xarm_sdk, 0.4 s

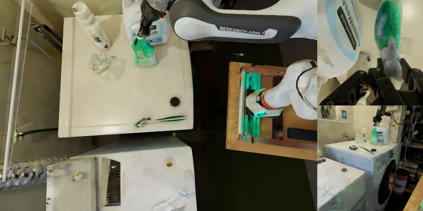R 719 -122 316, 41 1 -91, -2 100 0, 32. Camera 598 254 836, 2 -17 -99, -99 -13 0
arm.set_servo_cartesian([719.0, -122.0, 315.5, -179.9, 24.2, -178.8])
arm.set_gripper_position(307)

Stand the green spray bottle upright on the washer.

arm.set_servo_cartesian([718.8, -121.8, 300.9, -180.0, 24.5, -178.9])
arm.set_gripper_position(0)
